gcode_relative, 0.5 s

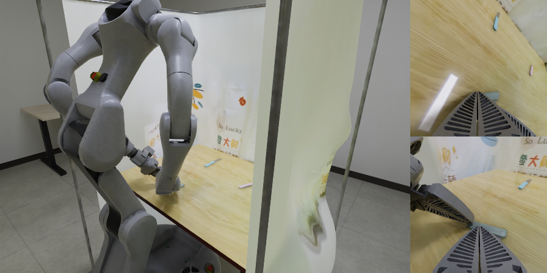R 152 25 18, 63 57 -53, 67 -74 0, 0. L 162 66 23, 56 -39 -73, 23 -77 59, 0. Camera -609 -835 702, 72 60 -34, 64 -77 0

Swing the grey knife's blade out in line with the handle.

T1 G91 G1 X-6.2 Y-14.9 Z-0.4
